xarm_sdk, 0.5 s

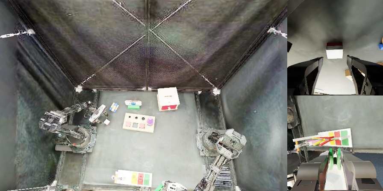R -269 -115 188, 25 62 -75, -19 -72 -66, 19. L 137 313 37, -26 -41 -88, 82 -57 3, 46. Camera -231 -4 1239, 44 2 -90, 3 -100 -1
right.set_servo_cartesian([-269.0, -114.7, 188.2, -138.3, -3.6, -17.7])
right.set_gripper_position(299)
left.set_servo_cartesian([136.8, 312.8, 37.4, 178.3, 28.8, 54.4])
left.set_gripper_position(738)

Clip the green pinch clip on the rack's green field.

right.set_servo_cartesian([-266.4, -78.4, 212.7, -134.4, -18.7, -2.5])
right.set_gripper_position(4)
left.set_servo_cartesian([136.9, 313.4, 37.1, 178.4, 28.8, 54.7])
left.set_gripper_position(755)
